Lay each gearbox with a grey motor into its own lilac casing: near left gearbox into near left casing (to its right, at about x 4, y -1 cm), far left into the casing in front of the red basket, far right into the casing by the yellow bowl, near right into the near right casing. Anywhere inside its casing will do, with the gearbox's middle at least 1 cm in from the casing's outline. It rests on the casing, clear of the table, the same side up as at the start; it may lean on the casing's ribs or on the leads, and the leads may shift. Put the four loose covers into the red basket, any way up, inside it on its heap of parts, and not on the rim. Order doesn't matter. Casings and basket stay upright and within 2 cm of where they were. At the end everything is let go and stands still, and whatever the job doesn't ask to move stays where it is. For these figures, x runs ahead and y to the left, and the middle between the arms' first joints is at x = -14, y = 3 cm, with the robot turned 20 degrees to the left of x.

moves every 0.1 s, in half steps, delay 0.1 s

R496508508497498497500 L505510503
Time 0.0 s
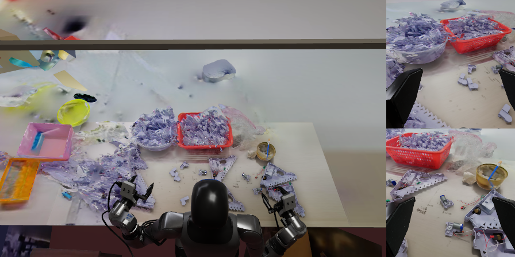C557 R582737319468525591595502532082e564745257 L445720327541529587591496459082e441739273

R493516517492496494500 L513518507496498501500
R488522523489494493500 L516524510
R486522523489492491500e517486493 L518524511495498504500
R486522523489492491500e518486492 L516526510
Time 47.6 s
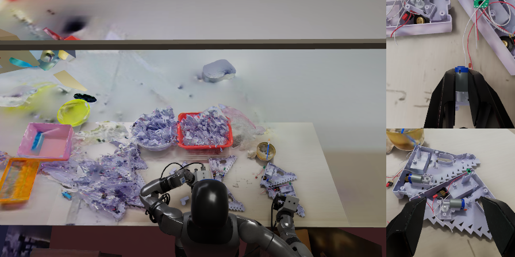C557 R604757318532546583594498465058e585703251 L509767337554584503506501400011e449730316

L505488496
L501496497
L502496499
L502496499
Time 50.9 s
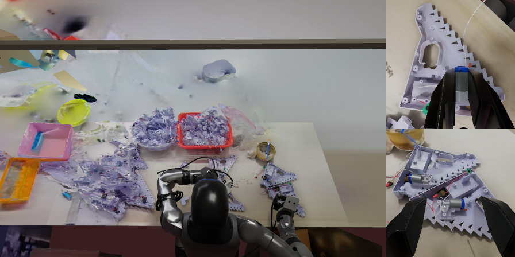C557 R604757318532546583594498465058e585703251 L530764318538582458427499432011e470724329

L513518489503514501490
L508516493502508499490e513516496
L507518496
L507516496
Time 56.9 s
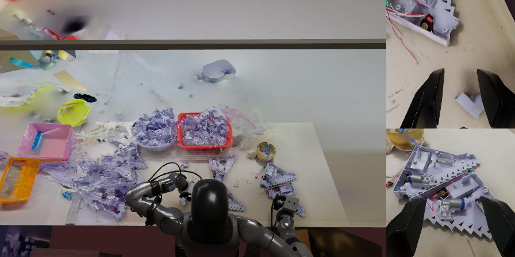C557 R604757318532546583594498465058e585703251 L498763319547585477458499409036e438717309

L479506498499456503500
L479504498499458503500
L479504498499458503500
L477504499497456505500
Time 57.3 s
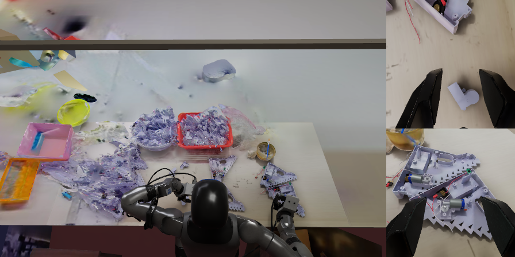C557 R604757318532546583594498465058e585703251 L494764319550586491483499401039e435714304

L478506497497458505500
L478506497497462503500
L482506495497472503500
L484506497497476503500
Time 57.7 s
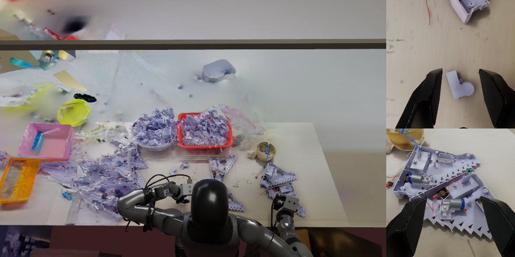C557 R604757318532546583594498465058e585703251 L490764320548588503507500400039e434710300

L487506498498478501500
L482508495497476503500
L486506496498480501500
L490504495496486501500
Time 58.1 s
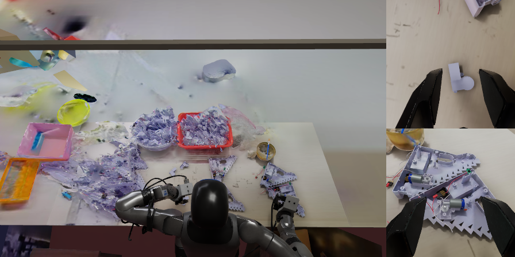C557 R604757318532546583594498465058e585703251 L488764320546588510520500402039e433708298

L490506495496488501500
L490506495496490501500
L486506496496492501500
L488506495496492501500
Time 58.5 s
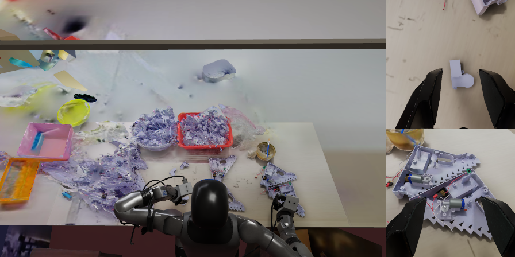C557 R604757318532546583594498465058e585703251 L487764320545588513526501403039e433706297

L488508495496492501500
L488508495496490501500
L486508494496490501500
L486508494496490501500
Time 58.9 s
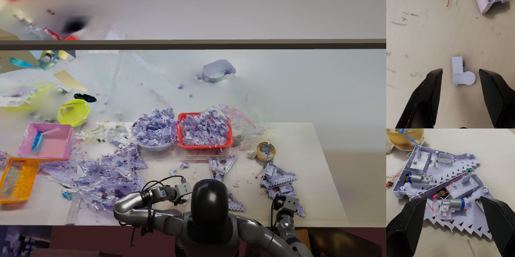C557 R604757318532546583594498465058e585703251 L486764320545588514529501404039e433704295

L486510494496492501500
L487508493496492501500
L486508496496492501500
L486508496496492501500
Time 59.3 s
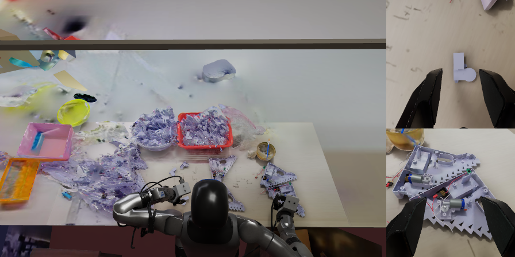C557 R604757318532546583594498465058e585703251 L484764320544588516532501405039e433702294

L490510495496494501500
L492510494496494501500
L494508494496496501500
L494508494494496502500
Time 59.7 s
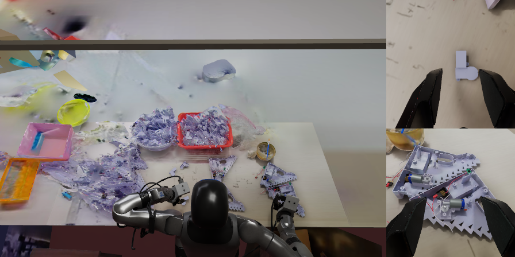C557 R604757318532546583594498465058e585703251 L484764321544588517534501406039e433701293

L493508492494498502500
L494508494
L495504497
hold
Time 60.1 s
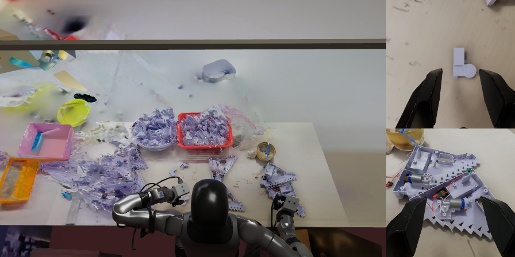C557 R604757318532546583594498465058e585703251 L483765320543589516536499407039e433701293

hold
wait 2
L507510502
L514518506
L517526507
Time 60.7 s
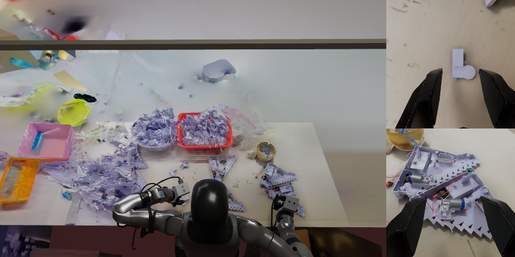C557 R604757318532546583594498465058e585703251 L484765320544588515535498406039e433703294

L509522508
L506524505
L504528505501502504500
L506524505
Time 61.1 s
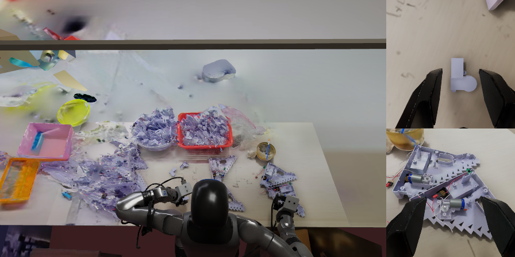C557 R604757318532546583594498465058e585703251 L487769320544588515535498406039e433710298

L501520504
L501518504
L501518502
L501516502
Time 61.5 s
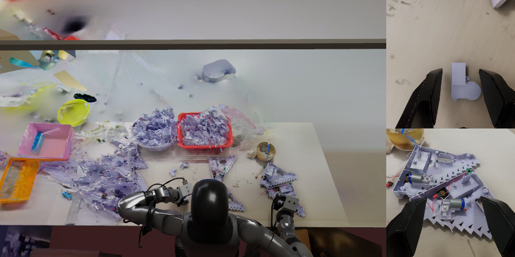C557 R604757318532546583594498465058e585703251 L488773321544589515534498406039e434715299

L501510502
L503506501
L498504501
hold
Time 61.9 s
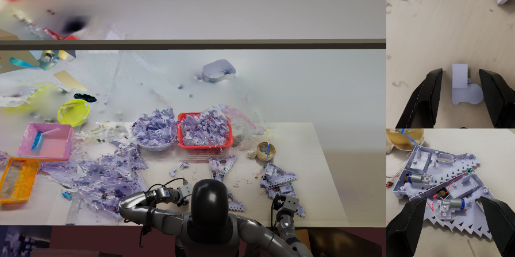C557 R604757318532546583594498465058e585703251 L488775321543589515535499406039e434716300

L500500500502500499461
L502500499502500499461
L502500499500500500476
L502500499500502500486
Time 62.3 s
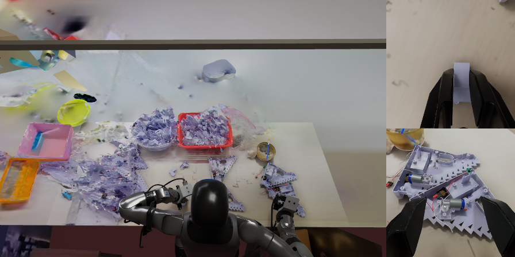C557 R604757318532546583594498465058e585703251 L488775321543589515535499406015e434716300

L502500499500502500486
L500500500500500500486
L501488502
L501476502
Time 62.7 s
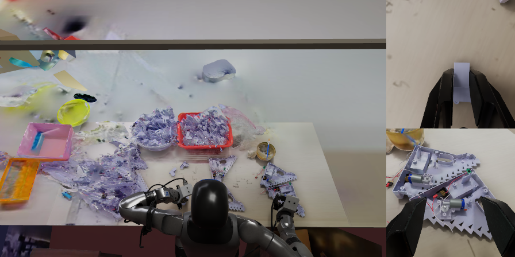C557 R604757318532546583594498465058e585703251 L488775322543589516534500406015e434716300

L501468502
L503466503
L504468505
L502468508
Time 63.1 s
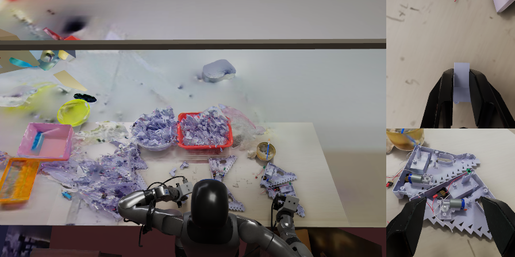C557 R604757318532546583594498465058e585703251 L488770323543589517534501406015e434713300

L501468508
L501478504
L500490500
hold
